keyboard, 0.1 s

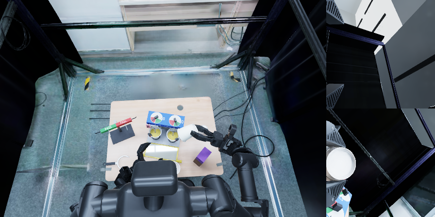R 158 1057 359, -93 -10 36, 22 64 74, 64. L -42 999 237, 59 -59 55, 58 -16 -80, 106. Camera 1379, -1 91 42, 100 1 0

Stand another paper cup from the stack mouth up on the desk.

R> a16 r12 s7 k3 q2 j5 x6 L> a3 r4 w2 l2
